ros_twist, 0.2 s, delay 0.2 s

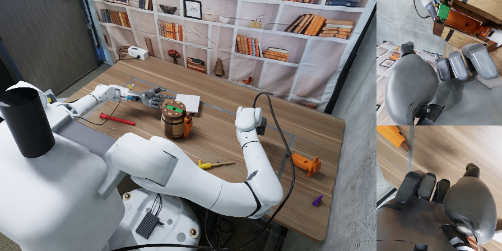R 557 -357 78, -19 -23 -95, -95 30 12, 63, tips -69 -127 233, -67 -204 232, -28 -136 138, -7 -141 132, 7 -152 120. L 566 86 164, -17 -88 45, 35 -48 -80, 61, tips -73 131 222, -73 206 222, -32 148 125, -15 158 120, 5 162 111. Camera -231 -439 965, 60 31 -73, 46 -89 0

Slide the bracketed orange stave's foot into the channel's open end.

right_twist: {linear: {x: 0.032, y: -0.133, z: -0.004}, angular: {x: -0.41, y: 0.12, z: -0.15}}
right_gripper: {position: 0.066}
right_thumb: {thumb_x: 0.000, thumb_y: 0.000, thumb_z: 0.000}
right_index: {index_x: 0.000, index_y: 0.000, index_z: 0.000}
right_middle: {middle_x: 0.000, middle_y: 0.000, middle_z: 0.000}
right_ring: {ring_x: 0.000, ring_y: 0.000, ring_z: 0.000}
right_little: {little_x: 0.000, little_y: 0.000, little_z: 0.000}
left_twist: {linear: {x: 0.000, y: 0.000, z: 0.000}, angular: {x: 0.00, y: 0.00, z: 0.00}}
left_gripper: {position: 0.064}
left_thumb: {thumb_x: 0.000, thumb_y: 0.000, thumb_z: 0.000}
left_index: {index_x: 0.000, index_y: 0.000, index_z: 0.000}
left_middle: {middle_x: 0.000, middle_y: 0.000, middle_z: 0.000}
left_ring: {ring_x: 0.000, ring_y: 0.000, ring_z: 0.000}
left_little: {little_x: 0.000, little_y: 0.000, little_z: 0.000}
